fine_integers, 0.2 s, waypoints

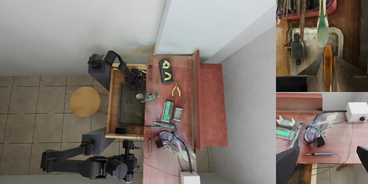R 351 -313 282, 76 -1 -65, 0 -100 1, 86. L 318 234 -140, 21 32 -92, -7 -94 -34, 16. Camera 346 -103 1041, -1 18 -98, 100 2 0
35054,-31299,28157,28470,-26,13118,8582,31847,23441,-14048,-27842,1565,-2813,1592

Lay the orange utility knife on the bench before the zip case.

35054,-31299,28160,28462,-19,13132,8600,31928,23536,-14571,-27849,1591,-2801,1612
